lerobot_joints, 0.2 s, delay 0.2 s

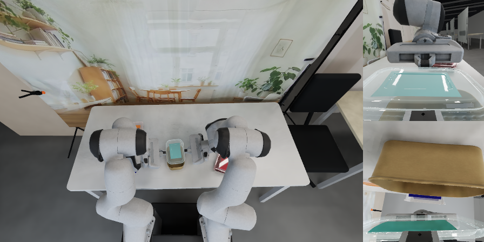R joints -17 26 15 -140 76 108 56, 395 -50 114, -10 96 -25, -99 -12 -9, 0. L joints -13 22 19 -149 -92 98 -140, 380 94 111, 16 -96 -25, -99 -14 -10, 0. Camera -148 -40 1255, 57 2 -82, 2 -100 -1
{"right_j1.pos": -16.7, "right_j2.pos": 25.6, "right_j3.pos": 15.2, "right_j4.pos": -140.0, "right_j5.pos": 75.9, "right_j6.pos": 107.7, "right_j7.pos": 56.4, "right_grip.pos": 0, "left_j1.pos": -12.6, "left_j2.pos": 21.9, "left_j3.pos": 19.4, "left_j4.pos": -149.1, "left_j5.pos": -92.2, "left_j6.pos": 98.0, "left_j7.pos": -139.9, "left_grip.pos": 0}

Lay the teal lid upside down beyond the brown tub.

{"right_j1.pos": -16.1, "right_j2.pos": 31.5, "right_j3.pos": 16.5, "right_j4.pos": -128.2, "right_j5.pos": 74.3, "right_j6.pos": 104.4, "right_j7.pos": 49.9, "right_grip.pos": 0, "left_j1.pos": -11.8, "left_j2.pos": 27.4, "left_j3.pos": 17.9, "left_j4.pos": -137.2, "left_j5.pos": -92.5, "left_j6.pos": 92.8, "left_j7.pos": -133.4, "left_grip.pos": 0}
